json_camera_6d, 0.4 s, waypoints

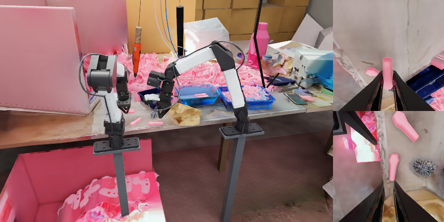R -32 19 1290, -23 86 46, -14 -49 86, 21. L -214 -5 1328, 2 72 70, -5 -70 72, 22. Camera 727, 0 -87 -50
{"right": {"position": [-0.032, 0.019, 1.290], "rotation": [-0.963, -0.135, -0.235, -0.140, -0.494, 0.858], "gripper": 0.021}, "left": {"position": [-0.214, -0.005, 1.328], "rotation": [-0.999, 0.048, -0.017, -0.046, -0.696, 0.716], "gripper": 0.022}}

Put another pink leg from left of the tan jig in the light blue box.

{"right": {"position": [-0.033, 0.015, 1.299], "rotation": [-0.964, -0.155, -0.218, -0.109, -0.517, 0.849], "gripper": 0.021}, "left": {"position": [-0.214, -0.005, 1.328], "rotation": [-0.999, 0.047, -0.016, -0.044, -0.706, 0.707], "gripper": 0.000}}
